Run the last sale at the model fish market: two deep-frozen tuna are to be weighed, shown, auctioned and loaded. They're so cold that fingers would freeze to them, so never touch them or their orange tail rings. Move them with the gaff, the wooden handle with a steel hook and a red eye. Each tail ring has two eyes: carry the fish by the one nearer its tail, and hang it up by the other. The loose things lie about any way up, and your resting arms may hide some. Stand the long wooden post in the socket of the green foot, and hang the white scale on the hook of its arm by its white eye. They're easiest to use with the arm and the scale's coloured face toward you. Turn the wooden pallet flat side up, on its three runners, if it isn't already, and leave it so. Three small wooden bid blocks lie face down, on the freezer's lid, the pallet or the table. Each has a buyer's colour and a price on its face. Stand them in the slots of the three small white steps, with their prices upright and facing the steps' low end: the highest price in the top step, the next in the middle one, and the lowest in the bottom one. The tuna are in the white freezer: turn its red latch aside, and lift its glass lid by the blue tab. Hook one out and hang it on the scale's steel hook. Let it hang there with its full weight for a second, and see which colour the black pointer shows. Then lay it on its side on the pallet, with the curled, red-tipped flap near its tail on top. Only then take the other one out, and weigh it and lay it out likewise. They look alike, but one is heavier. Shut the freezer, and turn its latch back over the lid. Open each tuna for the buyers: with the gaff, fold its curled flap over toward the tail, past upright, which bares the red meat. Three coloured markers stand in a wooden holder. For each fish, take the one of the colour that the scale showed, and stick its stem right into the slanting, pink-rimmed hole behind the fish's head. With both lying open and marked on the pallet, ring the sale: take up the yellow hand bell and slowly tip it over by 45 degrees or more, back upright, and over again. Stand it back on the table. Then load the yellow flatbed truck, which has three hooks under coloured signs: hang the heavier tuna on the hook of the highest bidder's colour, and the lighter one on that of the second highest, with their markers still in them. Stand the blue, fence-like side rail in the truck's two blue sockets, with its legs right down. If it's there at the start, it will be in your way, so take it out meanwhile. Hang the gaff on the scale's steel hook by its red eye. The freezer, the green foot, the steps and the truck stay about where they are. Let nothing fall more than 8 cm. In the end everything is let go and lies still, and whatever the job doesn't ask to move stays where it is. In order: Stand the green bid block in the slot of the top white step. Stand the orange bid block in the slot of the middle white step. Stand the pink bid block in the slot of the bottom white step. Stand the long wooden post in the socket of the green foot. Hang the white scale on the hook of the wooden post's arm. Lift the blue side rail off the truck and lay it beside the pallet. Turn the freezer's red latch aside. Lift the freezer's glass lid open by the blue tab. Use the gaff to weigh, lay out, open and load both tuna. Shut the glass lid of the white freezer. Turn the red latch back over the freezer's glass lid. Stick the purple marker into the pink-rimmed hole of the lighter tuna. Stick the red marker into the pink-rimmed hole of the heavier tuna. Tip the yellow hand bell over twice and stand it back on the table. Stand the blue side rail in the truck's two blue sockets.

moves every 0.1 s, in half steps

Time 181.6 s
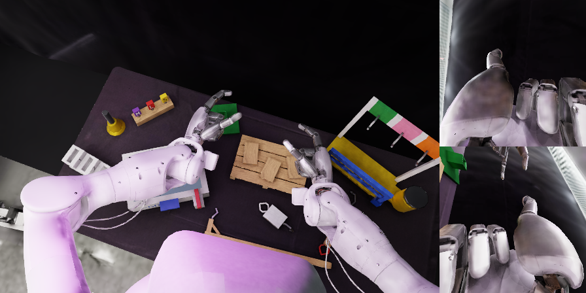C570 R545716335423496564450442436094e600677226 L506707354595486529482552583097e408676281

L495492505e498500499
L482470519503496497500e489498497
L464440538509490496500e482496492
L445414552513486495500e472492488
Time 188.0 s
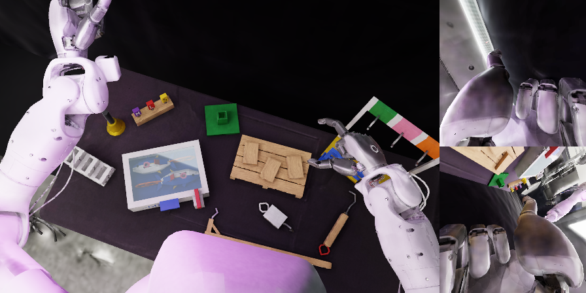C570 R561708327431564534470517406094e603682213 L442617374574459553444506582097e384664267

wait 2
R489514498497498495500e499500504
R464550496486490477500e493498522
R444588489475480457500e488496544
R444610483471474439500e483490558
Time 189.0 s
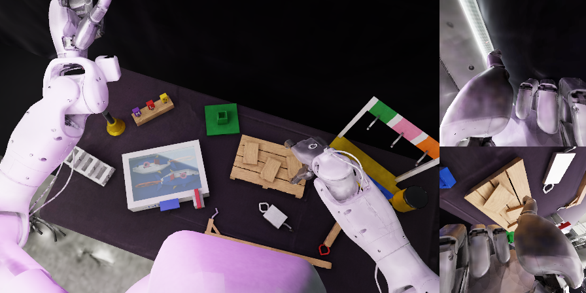C570 R554740323503600499501499400094e597676231 L442617374574459553444506582097e384664267

R524512505498492459500e488484528
R509502504501498485500e496494509
hold
hold
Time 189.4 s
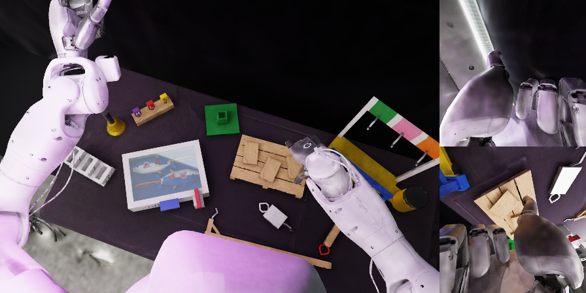C570 R556741323515599499503498400094e596675234 L442617374574459553444506582097e384664267

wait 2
R502508500
R506518499
R508526498
R506526499
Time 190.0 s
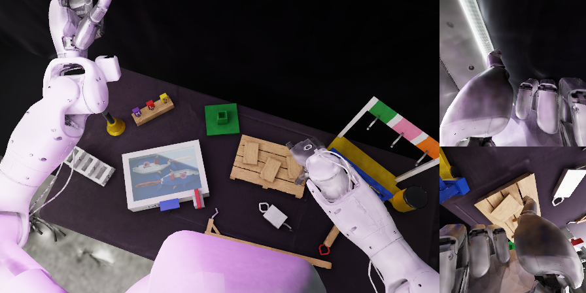C570 R557745323515599499503499400094e595676234 L442617374574459553444506582097e384664267

R502516500
R500510500
R502510500
R502508500
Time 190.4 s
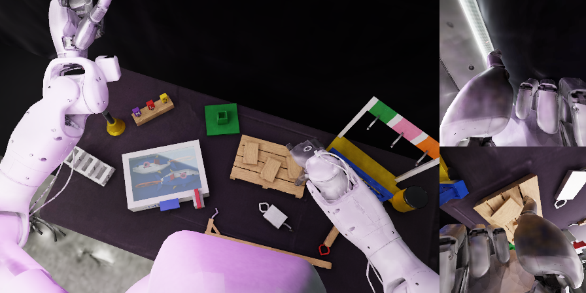C570 R558748323515599499503499400094e595676234 L442617374574459553444506582097e384664267

R500506500
R498506499500498500483
R498504499500498500483
R500504498498500500460
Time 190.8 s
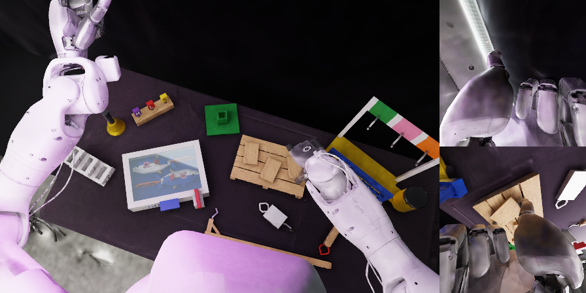C570 R557748324515599500504499400073e595677234 L442617374574459553444506582097e384664267

R501504498498500500460
R501504498498500499460
R501504496500500498460
R503504495500500500460
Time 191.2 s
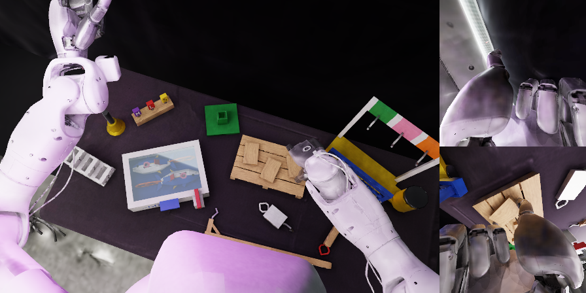C570 R557748324515599500504500400069e595677235 L442617374574459553444506582097e384664267

R503504497
R501504498
R501492496
R501480496
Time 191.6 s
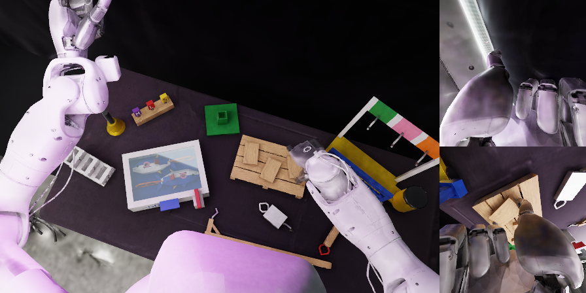C570 R557747323515599499504499400069e595676234 L442617374574459553444506582097e384664267

R502484500
R502484500
R500476500
R500472500
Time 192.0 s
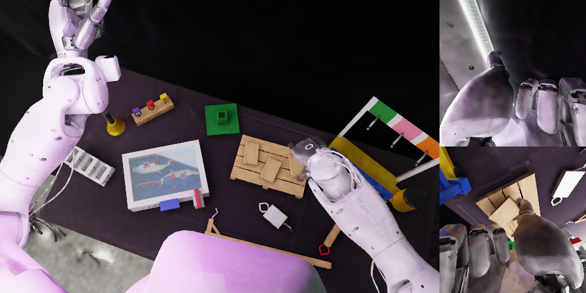C570 R557742323515599500504499400069e596675234 L442617374574459553444506582097e384664267

R500472498
R500476500
R500490500
hold
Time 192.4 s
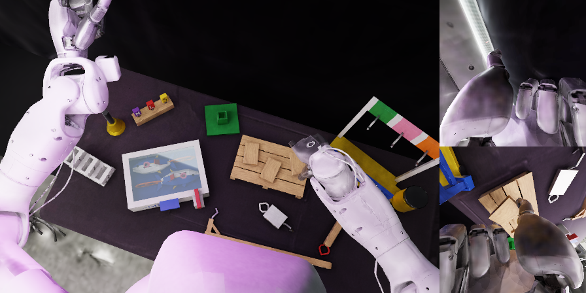C570 R557739323515599500504499400069e597673234 L442617374574459553444506582097e384664267

hold
hold
R489498497498500507490e500502500
R458490489493500524490e499508496
R424478481490500544490e498518490
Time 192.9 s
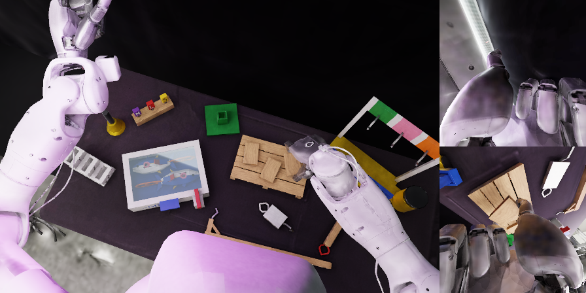C570 R551737321501600496504496400069e597675233 L442617374574459553444506582097e384664267

R402458478490498560490e497524486
R396438478490498568490e498526484
R407422479492498568490e498526484
R426416483495498563490e498522484
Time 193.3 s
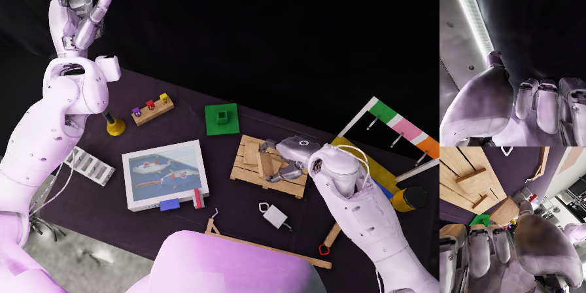C570 R530722317452587489509492401069e596680230 L442617374574459553444506582097e384664267

R450426487498498550490e499518486
R472452494499500529490e498512492
R491484498500500510490e500504498
hold
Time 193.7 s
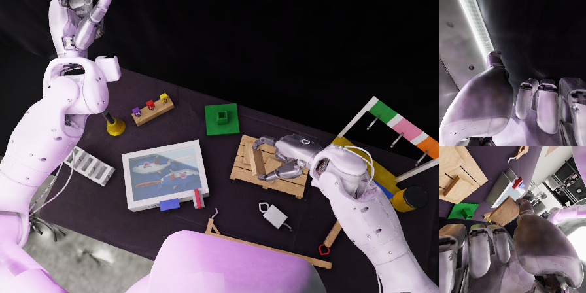C570 R525713316437577488511493401069e596682228 L442617374574459553444506582097e385664267

hold
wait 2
L511516502496504499500e502502500
L544560502485518495500e507512502
L588616497473534490500e514526505
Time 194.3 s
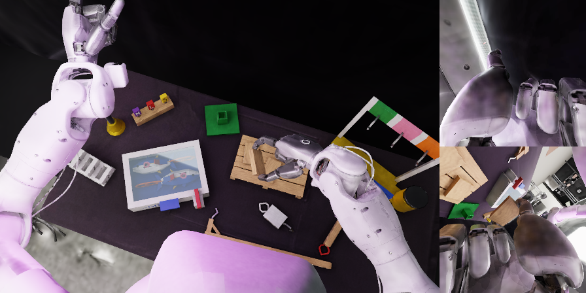C570 R525713316437577488511494401069e596682228 L446623374576460551449512585097e385665267

L621662481461546485500e520538506
L645692455451554477500e525548502
L656706423445558468500e531556501
L655704393441558461500e534560494
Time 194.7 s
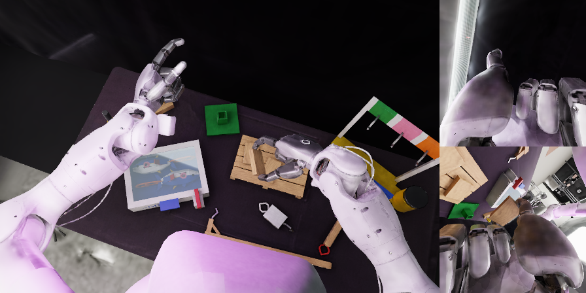C570 R525713316437577488511494401069e596682228 L476663364586460532490549587097e390676268

L647690366435554454500e536562489
L630666347432548448500e535562483
L608640342432538448500e534560477
L587616349435528452500e533554474
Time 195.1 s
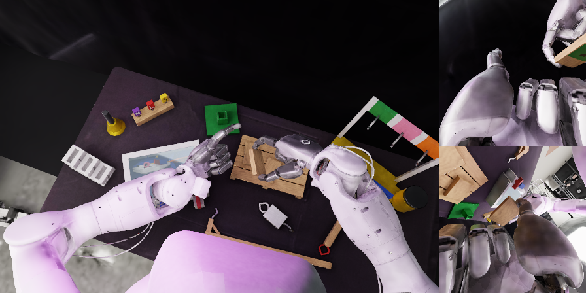C570 R525713316437577488511494401069e596682228 L506704329575441528547579541097e399690263

L566592365441520459500e529546475
L549570385449514467500e523536476
L533548416461508474500e518526481
L517526453478504485500e512516489
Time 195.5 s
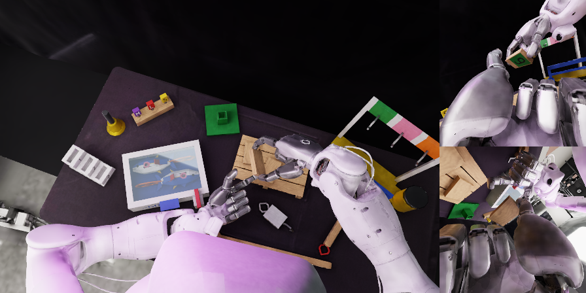C570 R525713316437577488511494401069e596682228 L515718308564437543567574509097e403697259

L506508482493500496500e503506495
hold
hold
hold
hold
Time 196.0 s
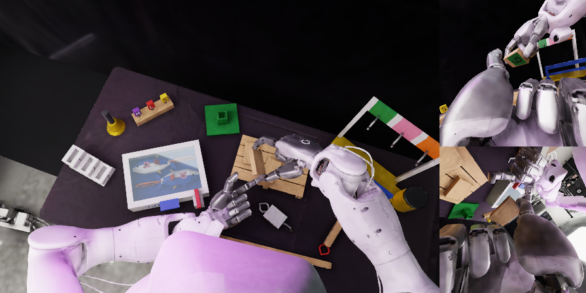C570 R525713316437577488511494401069e596682228 L515718306563437545567573508097e404698259

L508492506500500500467
L515486511501500498467
L512488507501500498491
L512488507
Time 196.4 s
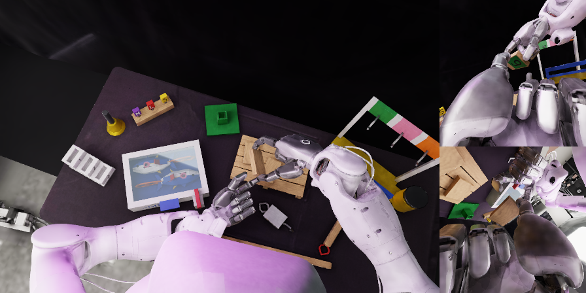C570 R525713316437577488511494401069e596682228 L517717308563436544568573508063e405698259

L515484511e510512491
L512488507e509514487
L510492506
L513488509
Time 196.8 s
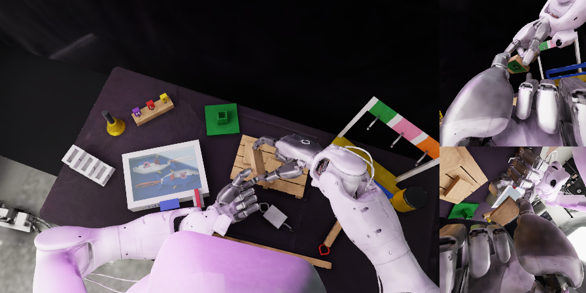C570 R525713316437577488511494401069e596682228 L520714310563436544568573508063e407700258

L507492504502500500460
L502498500502500500460
L502500500500500500463
L502500500500500500463
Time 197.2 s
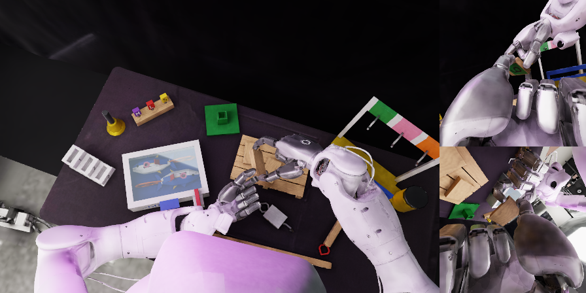C570 R525714316437577488511493401069e596682228 L521713311562436544568572509041e408700259

L500500500500500500463
hold
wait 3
R498498500500500500527
R498498500500500500527
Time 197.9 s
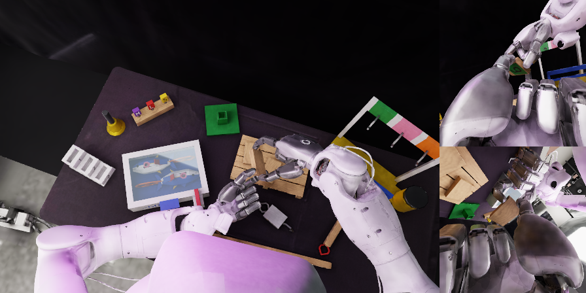C570 R525713316437577488511493401078e596682228 L521713311562436544568573509041e408700259

R500500500498500500520
hold
hold
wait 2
R508490500
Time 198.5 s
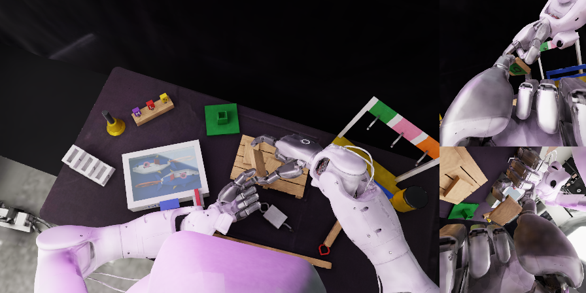C570 R525713316437577487511493401090e596682228 L521713310563436544568573509041e408700259

R515482503
R515478505
R515480505
R517480504
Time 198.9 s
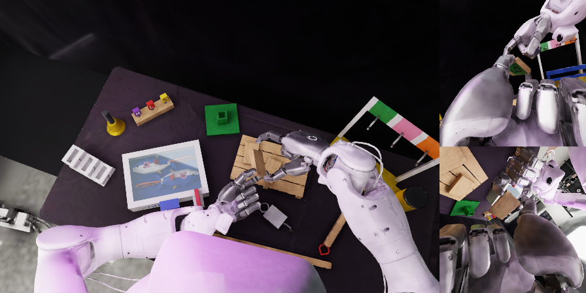C570 R528708316437577487511493401090e597680228 L521713310563436544568573509041e408700259

R517480502
R509488502
hold
hold
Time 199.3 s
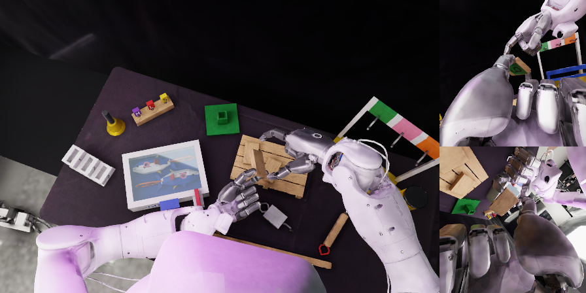C570 R530706317437577487511493401090e598679228 L521713310563436544568573509041e408700259

hold
L499498502498500499490e500500498
L489498513495496495490e497502495
L476498526490490492490e494502491
L462496538483484488490e490504486
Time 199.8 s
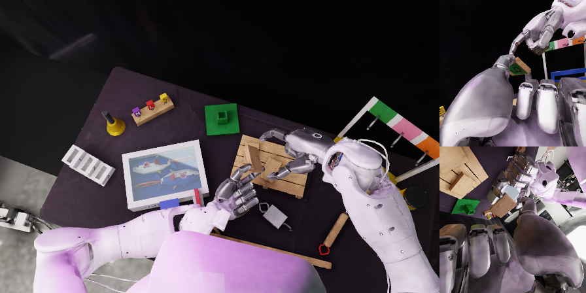C570 R530706317437577487511493401090e598679228 L517712315557436552571569508041e407701257

L448496550479478482490e489504480
L434498557476474479490e486506477
L418500563472472476490e483504471
L405504566471468472490e480504468
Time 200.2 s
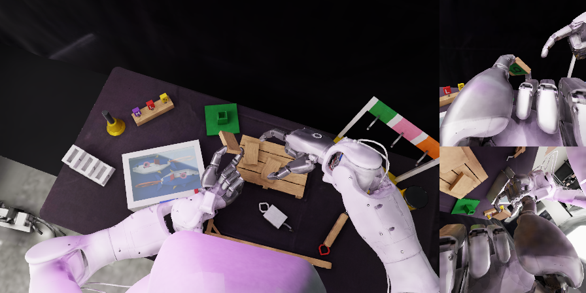C570 R530706317437577487511493401090e598679228 L504712326536439571579560511041e404701252

L390508564470464470490e479502466
L375512561470462468490e477500462
L365516555469460466490e476498460
L357520545471458464490e476496460
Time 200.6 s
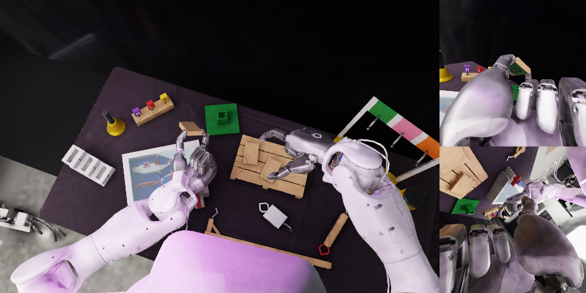C570 R530706317437577487511493401090e598679228 L477715339498454589588542523041e399702244

L348524535473456465490e476494459
L343524523473454465490e476492459
L345522513475456465490e474488459
L348520502479458466490e474486461
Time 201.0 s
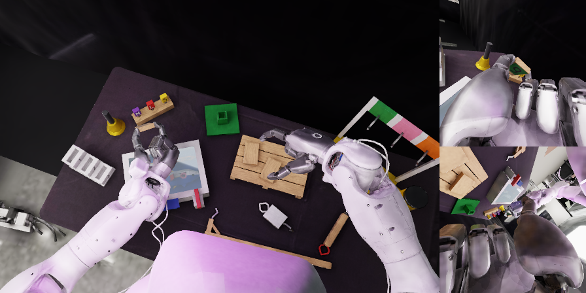C570 R530706317437577487511493401090e598679228 L442720345458479588585525547041e394700235

L354518492481458465490e476484460
L364516483484458467490e477484464
L373510477487462470490e477482466
L384506472487466472490e477480466
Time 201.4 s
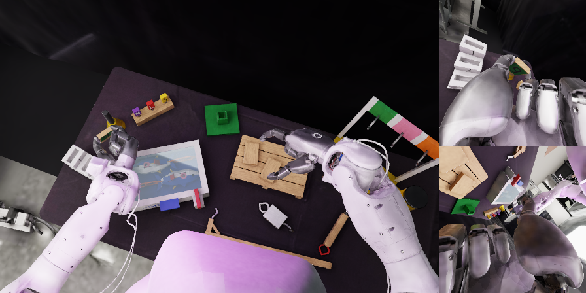C570 R530706317437577487511493401090e598679228 L409723340428507569569511572041e388696226

L398502469490468474490e480480470
L412498470492472475490e481480474
L425496471493474479490e484480477
L438496474496478482490e487482480
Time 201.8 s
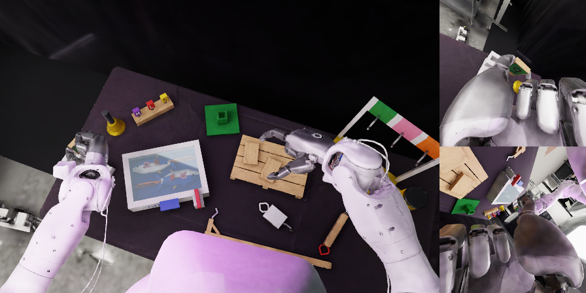C570 R530706317437577487511493401090e598679228 L392723334418523552555505583041e384692221

L452494479496484484490e488484484
L463492482497488488490e491488488
L474496488498490492490e494492491
L486498493499494496490e497496497
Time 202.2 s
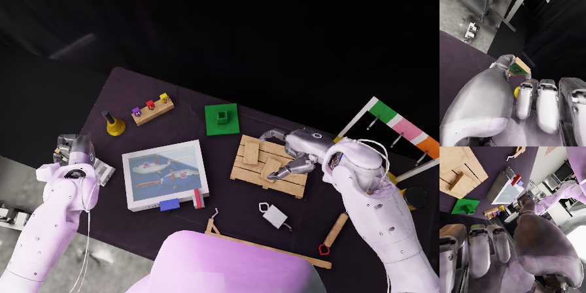C570 R530706317437577487511493401090e598679228 L384722330416532543546502589041e382689218

L495498497e498498499
hold
hold
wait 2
L500508502
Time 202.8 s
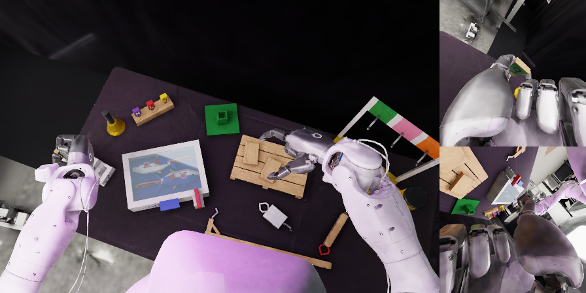C570 R530706317437577487511493401090e598679228 L383722330416533542545502589041e382689218

L500514502
L502514500
L502512500
L500512500e513516495
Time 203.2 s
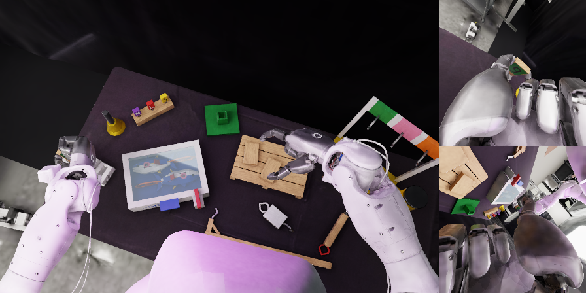C570 R530706317437577487511493401090e598679228 L384725330416533542545502589041e383690218

L500508500e513516495
L500508500
L500508502
L500508500
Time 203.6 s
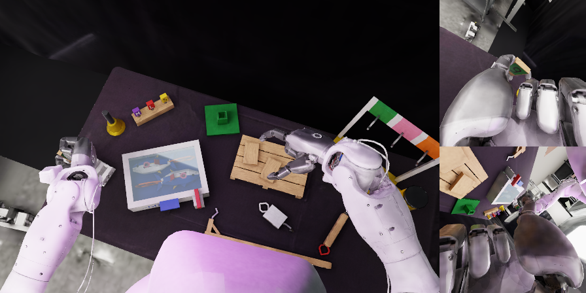C570 R530706317437577487511493401090e598679228 L384727330415533542545502589041e385692217

L500508500
L502510500
L502508500
L500508500
